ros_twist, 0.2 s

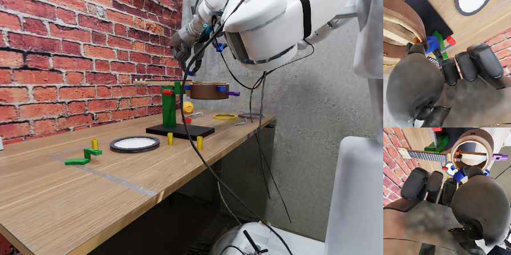R 431 -40 375, 23 -2 -97, -64 -75 -14, 18, tips -61 -149 227, -60 -178 227, -30 -140 134, -6 -137 139, 10 -146 127. L 486 102 268, 3 -13 -99, 99 10 2, 13, tips -55 159 215, -55 182 217, -28 153 120, -7 157 116, 12 161 110. Camera 28 820 242, 52 -83 -22, -85 -53 0

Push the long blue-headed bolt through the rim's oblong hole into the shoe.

right_twist: {linear: {x: 0.000, y: 0.000, z: 0.000}, angular: {x: 0.00, y: 0.00, z: 0.00}}
right_gripper: {position: 0.000}
right_thumb: {thumb_x: 0.000, thumb_y: 0.000, thumb_z: 0.000}
right_index: {index_x: 0.000, index_y: 0.000, index_z: 0.000}
right_middle: {middle_x: 0.000, middle_y: 0.000, middle_z: 0.000}
right_ring: {ring_x: 0.000, ring_y: 0.000, ring_z: 0.000}
right_little: {little_x: 0.000, little_y: 0.000, little_z: 0.000}
left_twist: {linear: {x: -0.052, y: -0.130, z: 0.019}, angular: {x: -0.20, y: -0.05, z: 0.06}}
left_gripper: {position: 0.000}
left_thumb: {thumb_x: 0.000, thumb_y: 0.000, thumb_z: 0.000}
left_index: {index_x: 0.000, index_y: 0.000, index_z: 0.000}
left_middle: {middle_x: 0.000, middle_y: 0.000, middle_z: 0.000}
left_ring: {ring_x: 0.000, ring_y: 0.000, ring_z: 0.000}
left_little: {little_x: 0.000, little_y: 0.000, little_z: 0.000}
